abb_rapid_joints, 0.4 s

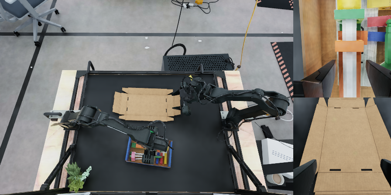R joints -30 75 27 8 -24 -18, 112 -136 99, 2 82 -58, 100 -2 0, 78. L joints -17 131 104 -51 -2 -9, -136 -11 33, -3 -21 -98, -99 13 0, 37. Camera -294 19 1025, 42 0 -91, 1 -100 0
T_ROB_R: MoveAbsJ [-30.3,74.6,27.5,7.7,-23.7,-18.0], vmax, fine, tool0;
T_ROB_R: g_MoveTo 78.4;
T_ROB_L: MoveAbsJ [-16.6,131.3,104.3,-50.9,-2.2,-9.0], vmax, fine, tool0;
T_ROB_L: g_MoveTo 37.3;

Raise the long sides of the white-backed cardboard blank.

T_ROB_R: g_MoveTo 79.8;
T_ROB_L: MoveAbsJ [-16.6,130.3,107.2,-54.9,-2.2,-9.0], vmax, fine, tool0;
T_ROB_L: g_MoveTo 37.4;
